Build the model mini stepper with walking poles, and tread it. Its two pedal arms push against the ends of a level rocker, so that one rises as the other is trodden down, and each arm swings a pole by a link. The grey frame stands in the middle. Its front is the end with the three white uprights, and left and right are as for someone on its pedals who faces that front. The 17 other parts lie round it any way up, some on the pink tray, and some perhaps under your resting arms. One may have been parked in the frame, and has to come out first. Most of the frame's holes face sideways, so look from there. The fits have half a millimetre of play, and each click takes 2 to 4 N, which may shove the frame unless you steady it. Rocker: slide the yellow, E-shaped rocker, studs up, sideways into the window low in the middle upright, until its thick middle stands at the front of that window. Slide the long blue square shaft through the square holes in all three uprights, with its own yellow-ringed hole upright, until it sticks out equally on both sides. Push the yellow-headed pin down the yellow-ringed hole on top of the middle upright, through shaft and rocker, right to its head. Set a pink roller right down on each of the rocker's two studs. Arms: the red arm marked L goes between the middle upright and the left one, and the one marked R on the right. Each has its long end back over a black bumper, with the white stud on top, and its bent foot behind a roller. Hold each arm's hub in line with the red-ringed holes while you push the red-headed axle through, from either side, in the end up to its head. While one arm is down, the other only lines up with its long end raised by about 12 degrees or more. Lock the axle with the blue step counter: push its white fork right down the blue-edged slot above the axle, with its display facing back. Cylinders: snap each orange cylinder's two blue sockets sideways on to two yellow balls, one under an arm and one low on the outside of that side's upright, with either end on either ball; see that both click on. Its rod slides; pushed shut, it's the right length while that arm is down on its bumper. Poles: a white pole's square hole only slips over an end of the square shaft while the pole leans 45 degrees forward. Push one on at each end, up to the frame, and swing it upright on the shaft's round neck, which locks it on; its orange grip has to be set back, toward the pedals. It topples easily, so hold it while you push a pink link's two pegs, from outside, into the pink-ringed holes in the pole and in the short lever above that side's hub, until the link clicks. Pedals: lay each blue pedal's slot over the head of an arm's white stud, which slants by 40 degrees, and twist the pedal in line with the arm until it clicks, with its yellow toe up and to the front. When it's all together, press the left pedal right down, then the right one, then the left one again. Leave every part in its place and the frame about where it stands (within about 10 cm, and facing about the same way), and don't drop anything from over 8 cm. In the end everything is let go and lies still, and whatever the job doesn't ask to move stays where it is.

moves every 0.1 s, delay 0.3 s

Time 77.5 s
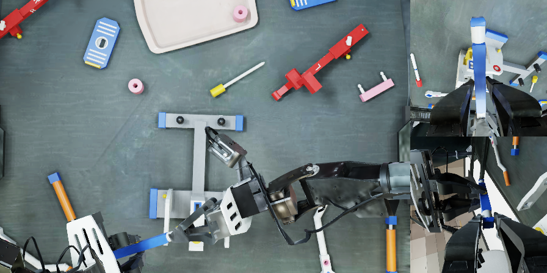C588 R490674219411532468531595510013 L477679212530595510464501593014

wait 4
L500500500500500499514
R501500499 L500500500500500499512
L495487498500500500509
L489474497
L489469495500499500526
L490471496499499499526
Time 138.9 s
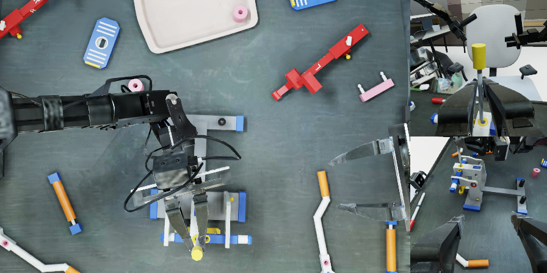C588 R551671238409538485483501599058 L501673213522495403402500478004

hold
L500501500
L500503500
L500506500
L501507500499499500500
L500510500
L500514500
L500518500
L500521499
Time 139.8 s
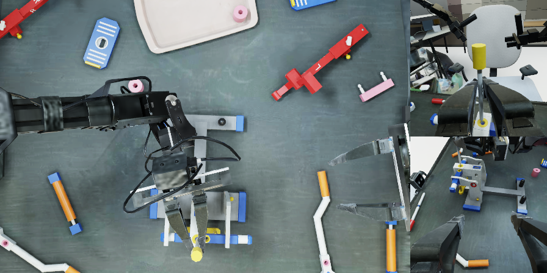C588 R551671238409538485483501599058 L501673212522494403403500478004

L500522500
L500525500
L500529500
L500528501
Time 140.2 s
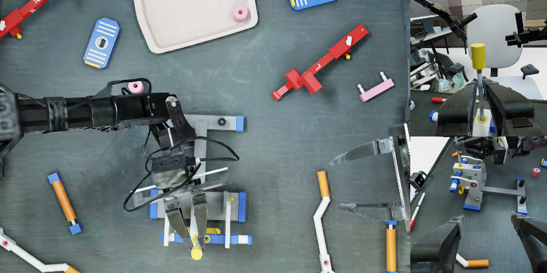C588 R551671238409538485483501599058 L501676212523493403403501477004

L500526501
L500525500
L500525500
L500524500
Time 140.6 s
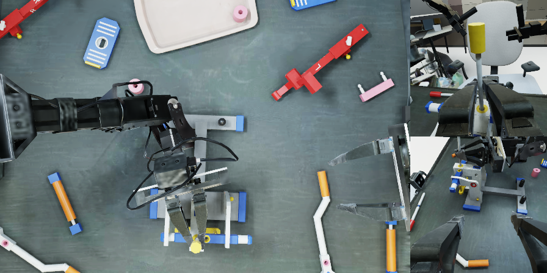C588 R551671238409538485483501599058 L501682212523493403403500477003

L500529501
L500533501501500503500
L501533501502500504500
L500537501502499506500
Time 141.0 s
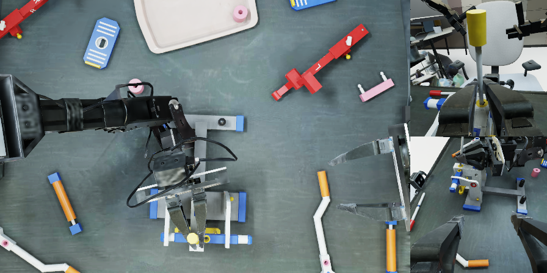C588 R551671238409538485483501599058 L501684212522492403403502477003

L500541501503499507500
L500544501503499507500
L500544501503499508500
L499547500503499509500
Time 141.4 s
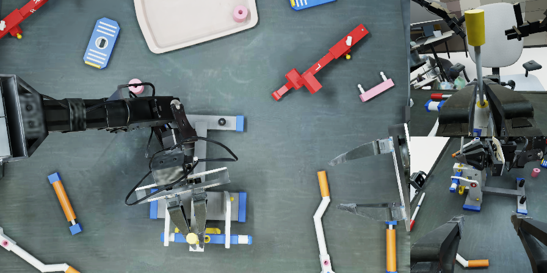C588 R551671238409538485483501599058 L501684212521489403403506478003

L499550501504499509500
L499553501504499509500
L499553501504499510500
L499554501504499511500
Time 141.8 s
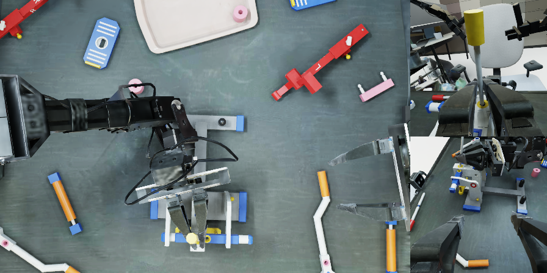C588 R551671238409538485483501599058 L501683212521488403403508478003

L499554501504499511500
L499553500504499511500
L499554501504499511500
L499554500504499511500
